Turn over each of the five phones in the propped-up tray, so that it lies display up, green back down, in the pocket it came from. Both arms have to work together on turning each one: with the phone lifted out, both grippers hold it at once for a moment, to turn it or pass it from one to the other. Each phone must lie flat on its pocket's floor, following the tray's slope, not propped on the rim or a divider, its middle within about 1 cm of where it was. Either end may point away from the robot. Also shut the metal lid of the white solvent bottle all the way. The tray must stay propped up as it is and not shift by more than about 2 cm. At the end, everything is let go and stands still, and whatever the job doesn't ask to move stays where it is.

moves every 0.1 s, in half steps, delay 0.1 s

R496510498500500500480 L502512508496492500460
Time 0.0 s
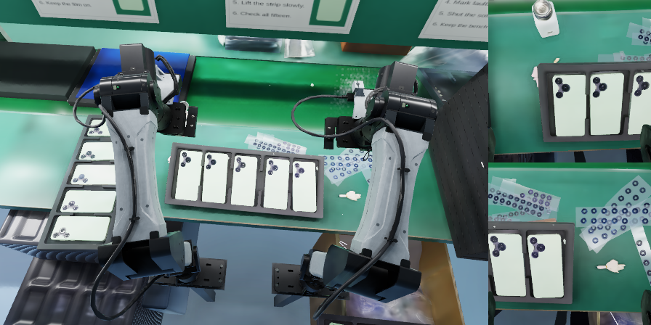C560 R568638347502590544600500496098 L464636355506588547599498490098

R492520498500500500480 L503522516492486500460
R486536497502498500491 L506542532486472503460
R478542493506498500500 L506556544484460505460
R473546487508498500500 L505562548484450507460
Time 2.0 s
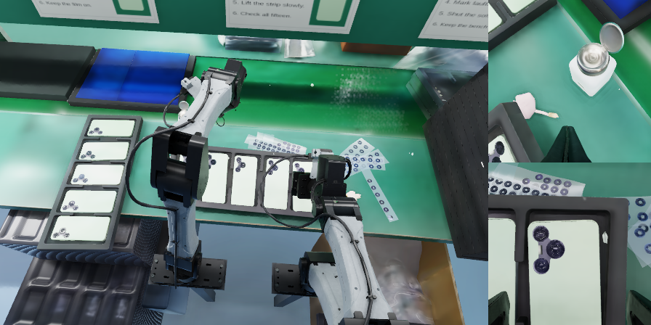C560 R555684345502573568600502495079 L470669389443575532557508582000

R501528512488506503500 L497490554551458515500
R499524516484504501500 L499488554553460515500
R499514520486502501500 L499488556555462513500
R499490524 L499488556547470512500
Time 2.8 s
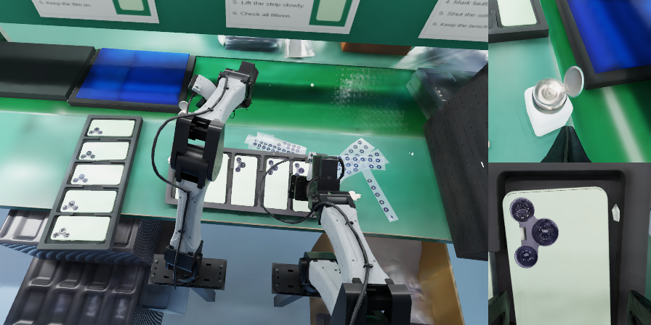C560 R556693344503581558600502493079 L470673404426557537531480593000

R499472518508502502500 L502486530512496503500
R501476516508502502500 L502490530510496501500
R501484510 L499494526508496504500
R500494504 L499492522508496504500
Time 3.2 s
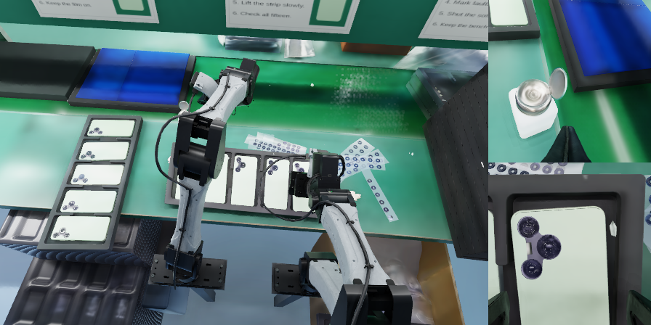C560 R555691347503580561600502492079 L471672408426555538530475592000

L499492522508496504500
L499492522508496502500
L497490520506498502500
L497492514506498504500
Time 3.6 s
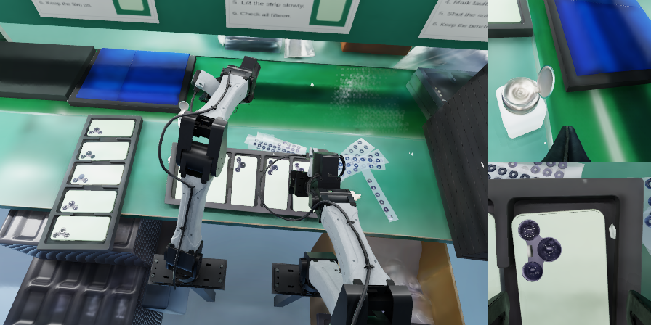C560 R555690347503579561600503492079 L472673410426555539529473592000

L496492508
L496492508
L496492508
L496492508
L496494506
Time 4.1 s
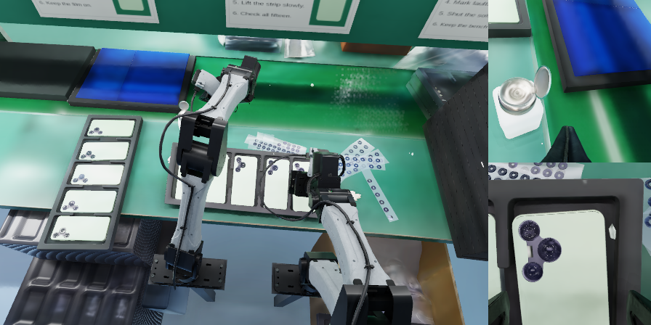C560 R555690347503579561600503492079 L472672411426554540529472592000

L496494504
L498496502
hold
hold
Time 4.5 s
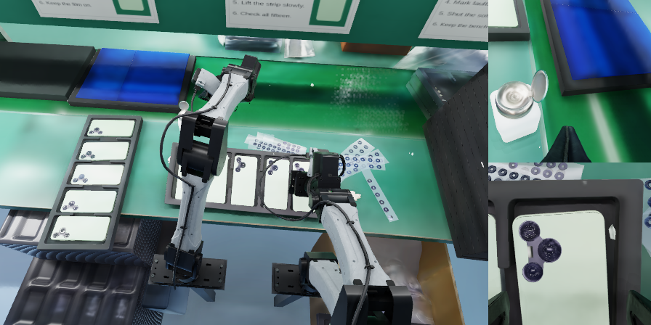C560 R555690347503579561600503492079 L472671412425553540529472592000

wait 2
L477512517
L456522536
L452524533494502500500
L445530521488504501500
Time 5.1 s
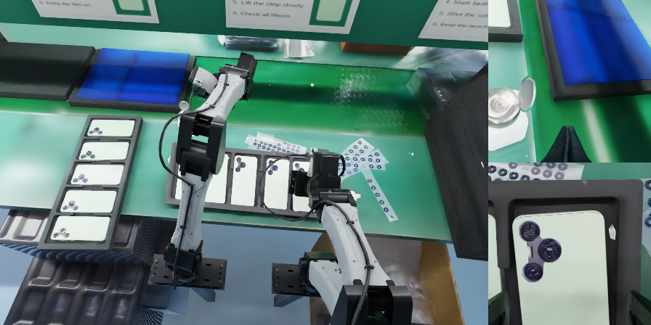C560 R555690347503579561600503492079 L468673415424551541527468591000

L449528519490506499500
L458530504488506499500
L461536486484506501500
L481526475486508499500
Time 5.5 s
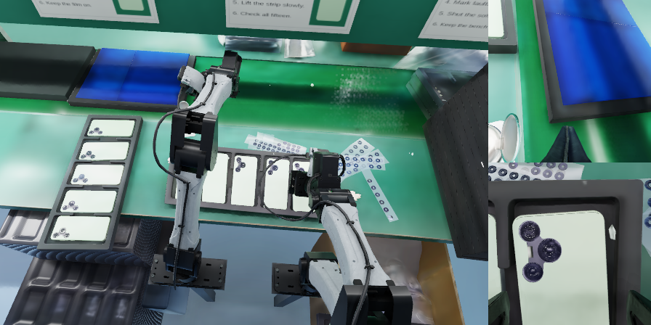C560 R555690347503579561600503492079 L459676419424551540526467591000

L492510468490508499500
L500486466496506496500
L500466464500506496500
L500462466504504496500
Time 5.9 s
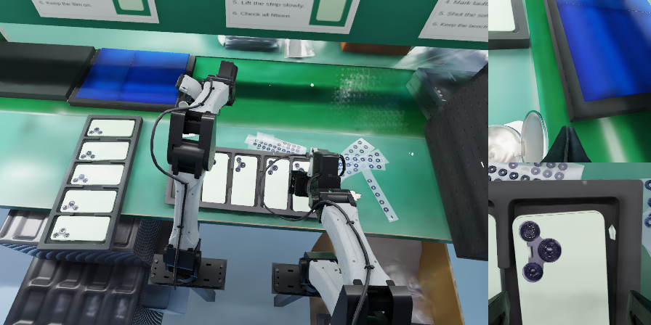C560 R555690347503579561600503492079 L457682416424553537527474593000

L502470466504504496500
L502478466
L504484464
L505484472
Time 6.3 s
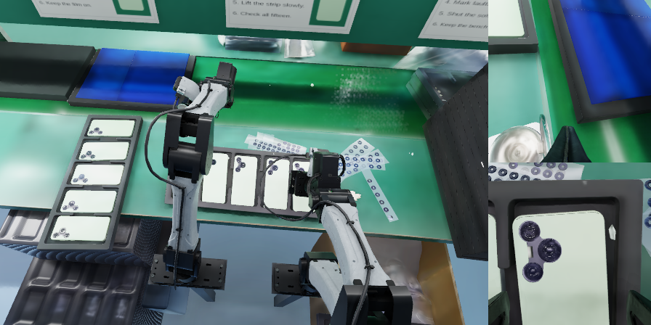C560 R555690347503579561600503492079 L456680412424553538527473592000

L505484474
L505486476
L507486474
L505486476
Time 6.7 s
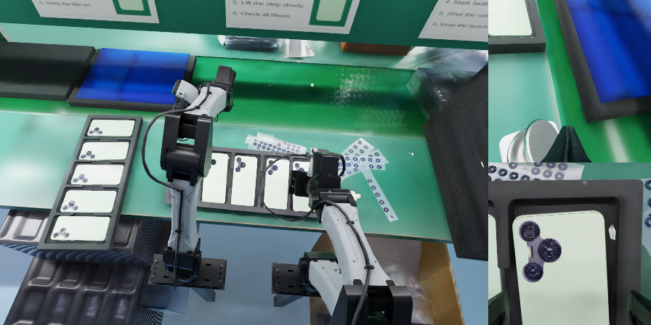C560 R555690347503579561600503492079 L456681409424553537527474593000

L505488476
L503490476
L505486480
L505482484
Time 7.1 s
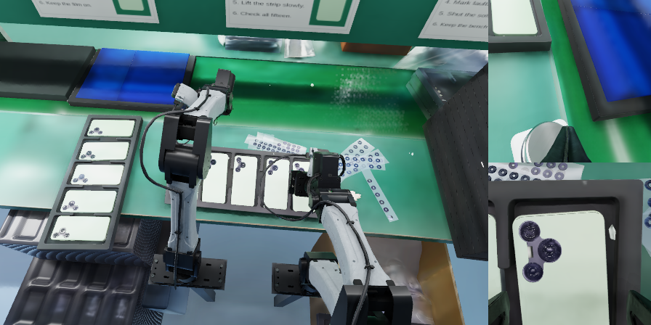C560 R555690347503579561600503492079 L455682407424553537527474593000

L505480488
L505480488
L505482488
L506482494
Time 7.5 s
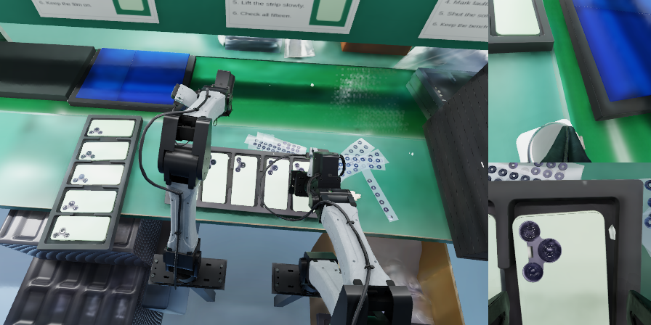C560 R555690347503579561600503492079 L455682406424553538527473592000

L504492498
L504502498
L504506498
L504504500
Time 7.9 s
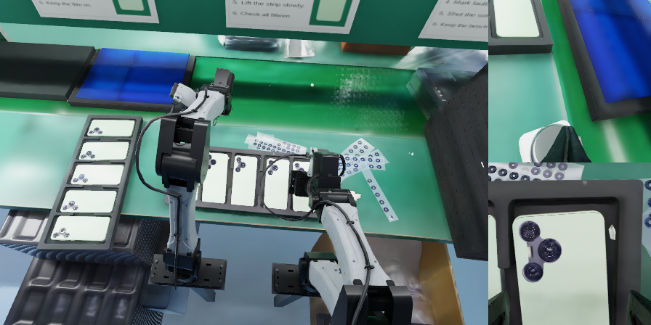C560 R555690347503579561600503492079 L455680405425553539527471592000

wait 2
L504506500
L506512498498502502500
L504512498
L502516498
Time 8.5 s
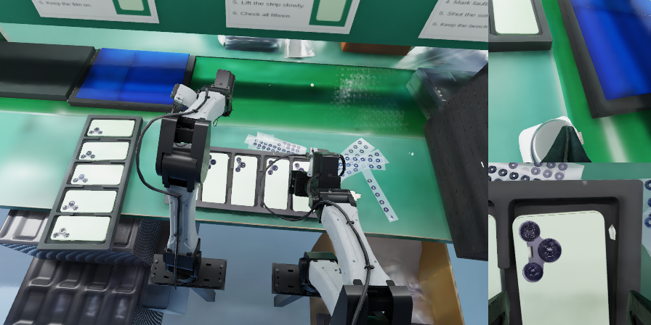C560 R555690347503579561600503492079 L456681405425553539528471592000

L500516500
L500520498
L500522498
L500522498
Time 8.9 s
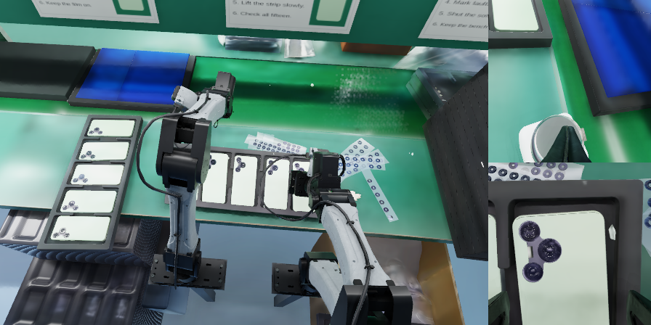C560 R555690347503579561600503492079 L456682405425553540528471591000

L500522498
L498520498
L498516498
L498516498
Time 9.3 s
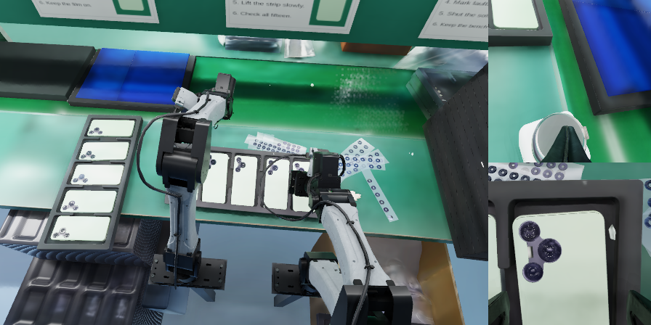C560 R555690347503579561600503492079 L456683405426553540528470591000

L498516498
L498516498
L498516498
L498516498
L500516498
L500514498
L500514498
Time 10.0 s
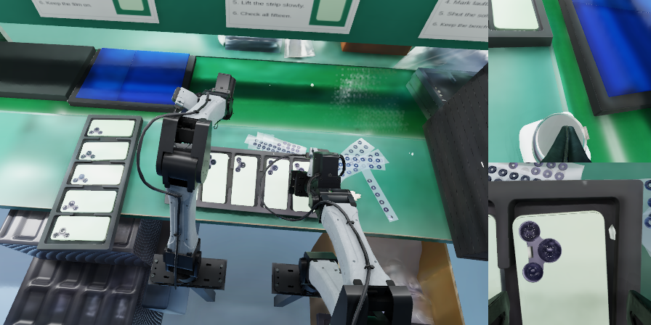C560 R555690347503579561600503492079 L456683405425553540528470591000

L500514500
L500514500
L502514500
L502514500
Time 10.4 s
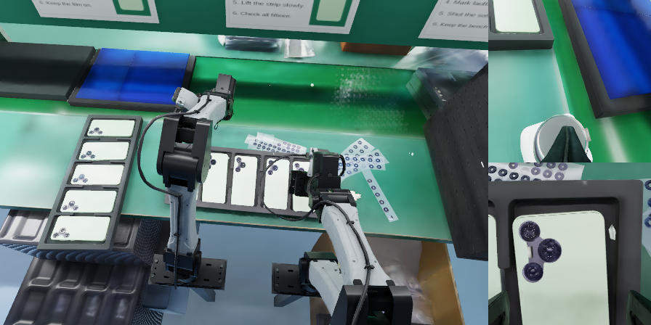C560 R555690347503579561600503492079 L456683405424551540528471591000

L502512500
L502512500
L502510500
L502510500
L504510500
L504510500
L504510500
L502510500
L502510500
L504510500
L504510500
R496506504496498498500 L504496500
R493512510492496498500 L502480500
R491514513490496499500 L516464497
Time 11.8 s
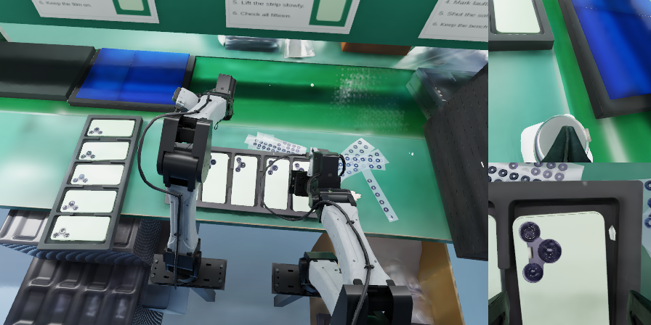C560 R555690347503579561600503492079 L456683404424551539528472592000

R491514511490496499500 L530450492
R492510504492496498500 L540444490510500497500
R496510502494498498500 L546438496518498497500
R496512498494498498500 L542434498522496497500
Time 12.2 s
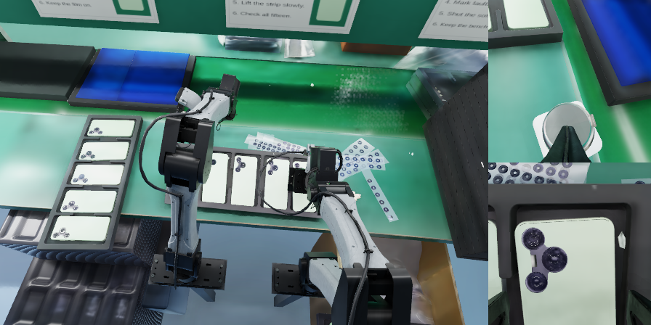C560 R554691349502582558600502493079 L460683401425556536530481593000

R496514496494498498500 L530426504526494499500
R498512496494498498500 L520422507528494501500
R498512496 L511424509528494503500
R498516496492498498500 L505426512528494503500
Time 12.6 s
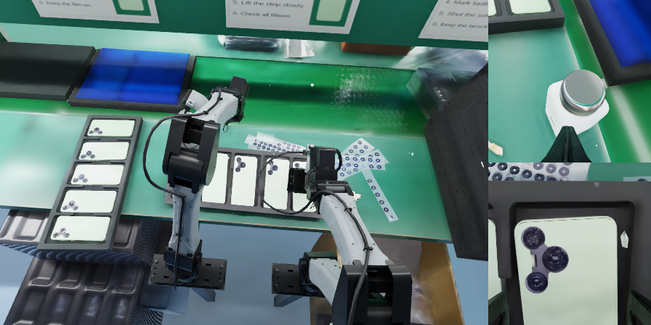C560 R554692349502582557600502494079 L465683398427558535531482593000

R498522496490498499500 L501426514526494503500
R498524496490498499500 L499426514526494503500
R498522496490498499500 L499426514526494505500
R498518498492498498500 L499426516526494505500
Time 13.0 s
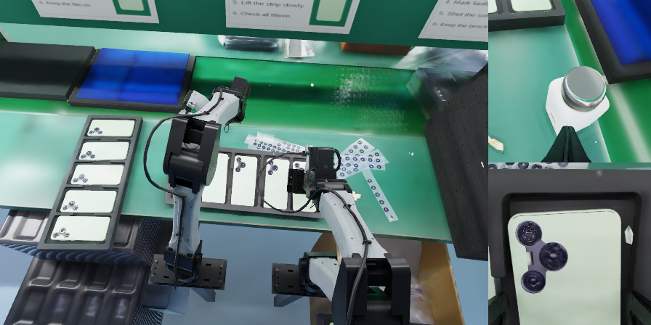C560 R554694349502584554600502493079 L466683398427558535530481593000

R498516498492498498500 L497432512522496505500
R498510498494498498500 L494444504518496505500
R498508498 L494458500512498503500
R498506498 L496474500506498502500
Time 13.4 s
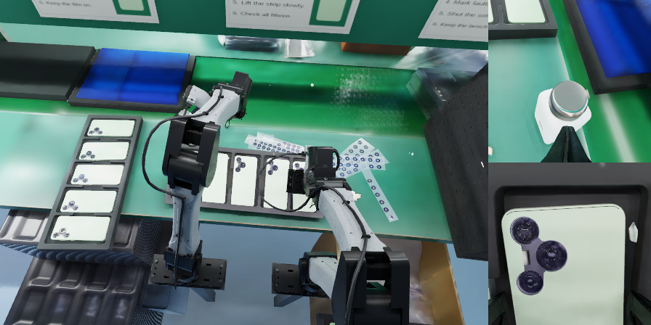C560 R554695349502585552600502493079 L466676400426554539529474592000

R498508498 L498490500
R498508498
R498506496
R498504498
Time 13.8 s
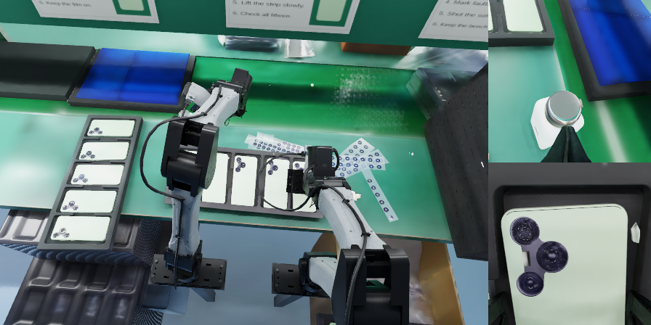C560 R554696349502586551600502494079 L466674400425553540528471592000

L500504500
hold
hold
hold
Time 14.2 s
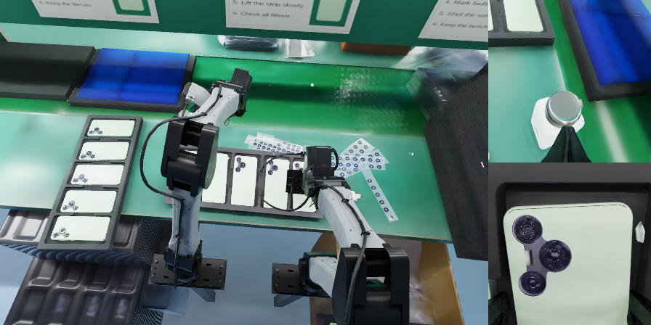C560 R554696349502586551600501494079 L466674400425553540528471592000

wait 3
R500500498500500500481
R500500500500500500481
R500500498500500502490
R498500498500500502490
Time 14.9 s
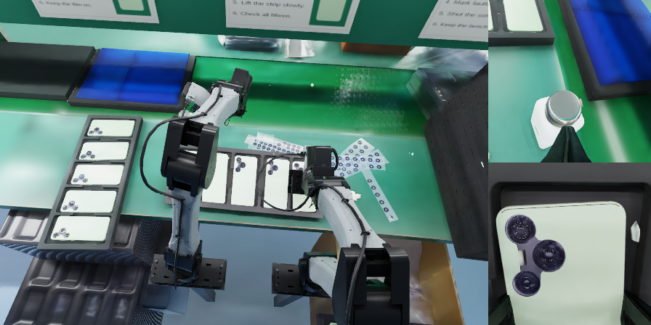C560 R554696349503586551600500494071 L466674400425553540528471592000

R498500500500500502490
R500498502502502502490
R500496504502502504490
R502494504504504504490
R502490504506506504490
R500484504508506506490 L502498500504502494540
R502478504512506505490 L502496498507502486540
R502466502516506505490 L504488494513504473540
R502462500520506505490 L503482488516506465540
R502452496524504505490 L499480484518508459540
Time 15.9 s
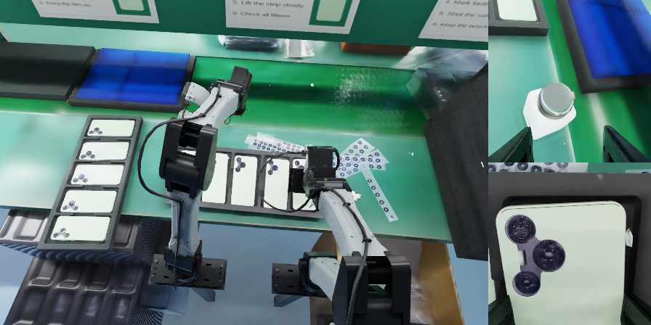C560 R554693349503583555600501493071 L468673401431557544527464589058

R502450492528504505490 L499486482518508455530
R501442488530504504490 L505494480516512455515
R501440488532504504490 L513500479514516455505
R500444492533508514490 L517502477514518455500
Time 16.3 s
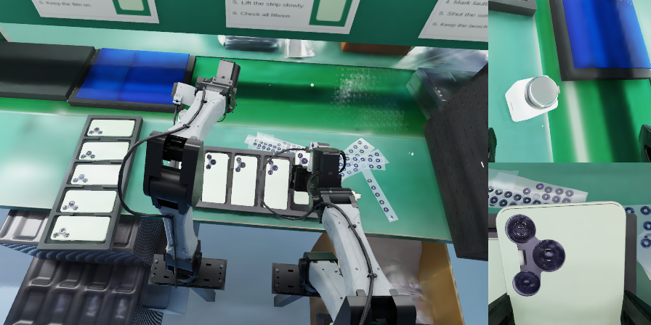C560 R554682349503572569600503494071 L468667400446564555520446582097

R500454494531510524490 L519500477514520455500
R496466498528512535490 L523500475516522455500
R496470502528512543490 L525500475516526457500
R492474502525510549490 L528502470516528457500
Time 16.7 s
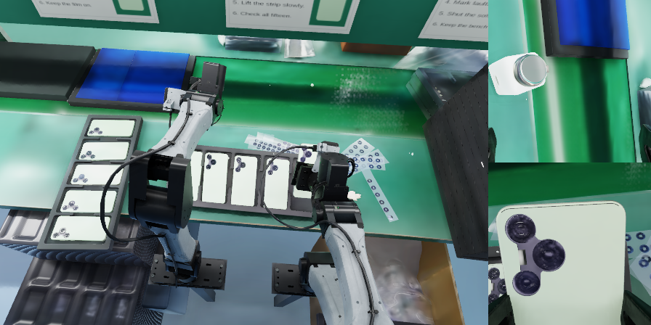C560 R554672349499559581599513492071 L470664397466566567513433573097

R490476503523508551490 L532504470514530459500
R484476503521504555490 L538504468514532459500
R482476505519500555490 L540504470516534461500
R478478505515496557490 L544504466516538463500
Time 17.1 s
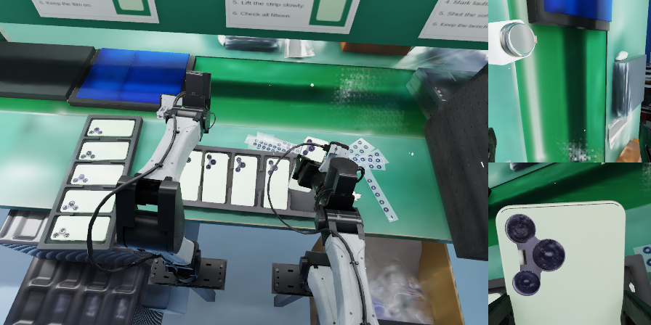C560 R553666351491545589593536491071 L473661394489562578507422563097

R474478507513492559490 L546506463516540463500
R468480508507488560490 L550506461514542465500
R466482508503486560490 L552506461514544467500
R464484508499482558490 L556506459514546469500
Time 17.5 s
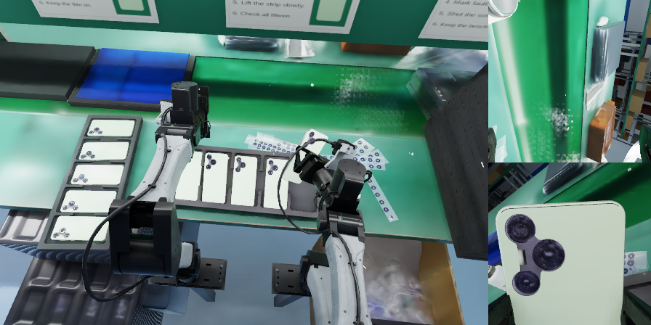C560 R550660353478532592581559499071 L478658390512551585501414551097

R464488510495480558490 L556508457514548469500
R462492510489476557490 L558508455514550471500
R460490510487474557490 L560508453515552473500
R459484512487474553490 L561508451513554475500
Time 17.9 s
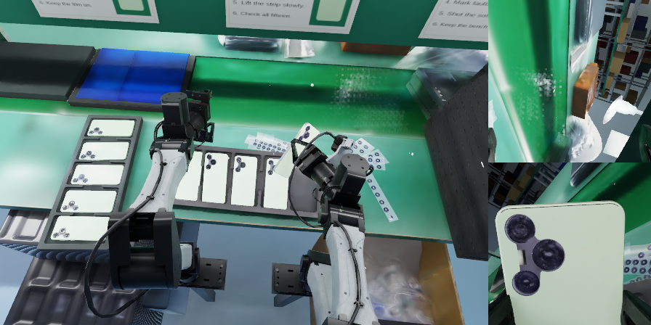C560 R545658356461526588562578504071 L484656387536538586498409541097

R459476514487472551490 L559508449511554477500
R459470514487470549490 L559508449511556479500
R457466516486468547490 L557508449511556479500
R455468514482466545490 L557514449509558481500
